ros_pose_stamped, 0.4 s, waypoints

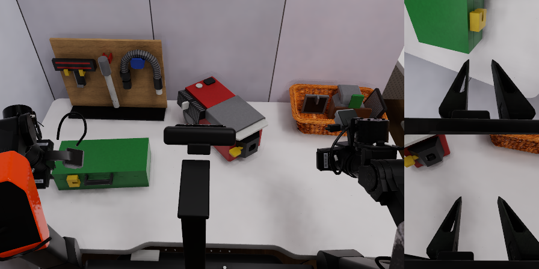R 200 -310 212, 81 13 -57, 16 -99 0, 42. L 177 386 148, 40 2 -92, -91 -6 -40, 25. Camera -385 -19 859, 70 2 -71, 3 -100 0
right_pose: {position: {x: 0.2005, y: -0.3100, z: 0.2119}, orientation: {x: -0.884, y: -0.072, z: -0.460, w: 0.036}}
right_gripper: {position: 0.0420}
left_pose: {position: {x: 0.1769, y: 0.3864, z: 0.1476}, orientation: {x: -0.714, y: 0.670, z: -0.141, w: 0.148}}
left_gripper: {position: 0.0252}

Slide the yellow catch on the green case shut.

right_pose: {position: {x: 0.2005, y: -0.3102, z: 0.2119}, orientation: {x: -0.884, y: -0.072, z: -0.460, w: 0.036}}
right_gripper: {position: 0.0429}
left_pose: {position: {x: 0.1659, y: 0.3860, z: 0.1994}, orientation: {x: -0.714, y: 0.668, z: -0.142, w: 0.151}}
left_gripper: {position: 0.0600}
